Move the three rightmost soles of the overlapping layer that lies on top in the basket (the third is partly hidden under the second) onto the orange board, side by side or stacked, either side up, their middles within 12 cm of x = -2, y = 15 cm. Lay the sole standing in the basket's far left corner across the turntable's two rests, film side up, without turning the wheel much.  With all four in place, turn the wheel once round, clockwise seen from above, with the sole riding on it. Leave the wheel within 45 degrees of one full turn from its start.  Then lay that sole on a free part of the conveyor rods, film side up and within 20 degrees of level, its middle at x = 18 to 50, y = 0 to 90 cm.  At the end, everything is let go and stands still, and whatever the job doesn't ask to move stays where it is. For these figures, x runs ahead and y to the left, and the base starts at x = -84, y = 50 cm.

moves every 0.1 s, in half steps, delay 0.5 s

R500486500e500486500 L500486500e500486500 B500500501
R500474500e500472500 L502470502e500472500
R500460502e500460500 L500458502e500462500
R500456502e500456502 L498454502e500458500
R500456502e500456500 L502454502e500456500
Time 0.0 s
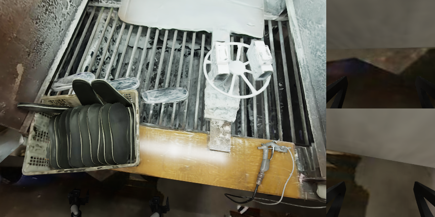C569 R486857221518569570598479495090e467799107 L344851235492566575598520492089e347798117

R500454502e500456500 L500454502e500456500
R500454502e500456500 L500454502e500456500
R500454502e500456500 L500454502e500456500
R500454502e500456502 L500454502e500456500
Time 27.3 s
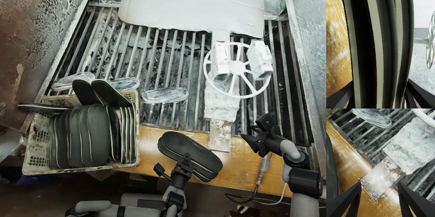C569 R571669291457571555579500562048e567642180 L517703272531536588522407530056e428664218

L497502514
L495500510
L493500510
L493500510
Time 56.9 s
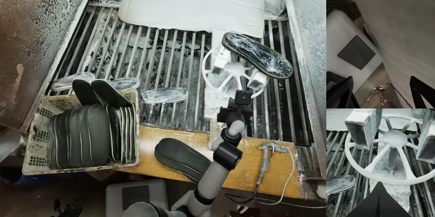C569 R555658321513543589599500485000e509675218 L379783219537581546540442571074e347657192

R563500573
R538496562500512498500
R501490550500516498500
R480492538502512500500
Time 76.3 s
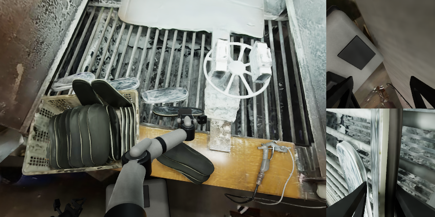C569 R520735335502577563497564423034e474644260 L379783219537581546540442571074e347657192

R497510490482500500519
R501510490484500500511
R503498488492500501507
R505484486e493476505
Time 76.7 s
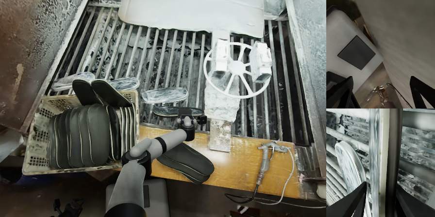C569 R519736335502578563497563422038e474644260 L379783219537581546540442571074e347657192

R504464482e473464509
R495444489
R493416487
R489408475
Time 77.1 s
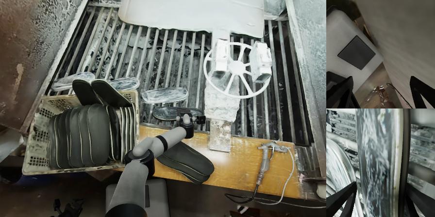C569 R518738333501584554497554416061e476642260 L379783219537581546540442571074e347657192

R487400472
R487396474
R488408481
R492426485e474446499
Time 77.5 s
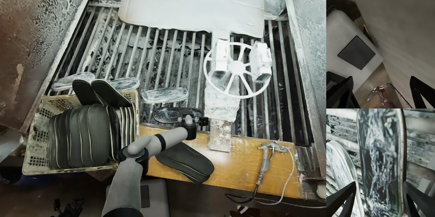C569 R520731328502585553497553415062e471637262 L379783219537581546540442571074e347657192

R491462489e488466501
R496484500
R498498502
hold
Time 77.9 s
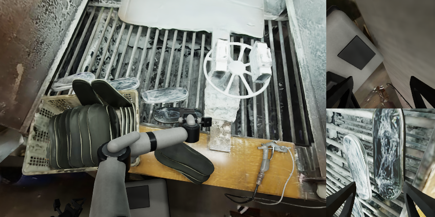C569 R519709321502584554497554416062e460627263 L379783219537581546540442571074e347657192

hold
hold
hold
hold
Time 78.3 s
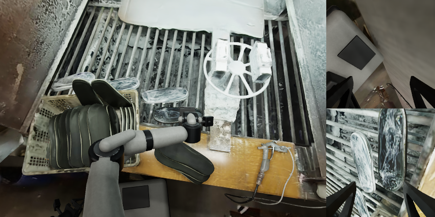C569 R518704320501585553497553415062e457622263 L379783219537581546540442571074e347657192

hold
hold
hold
hold
hold
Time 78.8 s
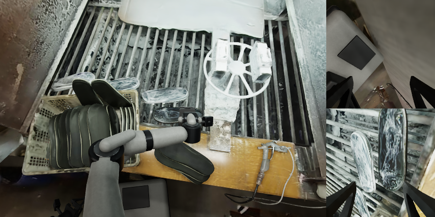C569 R518705320501584554497554416062e457622263 L379783219537581546540442571074e347657192

hold
hold
hold
hold
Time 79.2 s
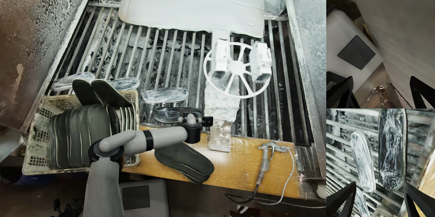C569 R518705320501584554497554416062e457622263 L379783219537581546540442571074e347657192

done
